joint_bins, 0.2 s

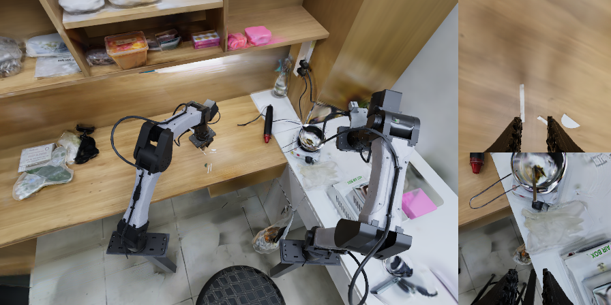R joints -14 77 99 -85 -7 -11, 271 -355 322, 46 1 -89, -2 -100 -3, 20. L joints -25 134 112 -64 0 -69, 425 113 38, 5 -2 -100, 69 -72 5, 21. Camera -176 -2 917, 55 0 -84, 4 -100 3

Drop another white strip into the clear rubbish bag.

128 128 128 128 128 128 54 128 134 128 128 128 128 57
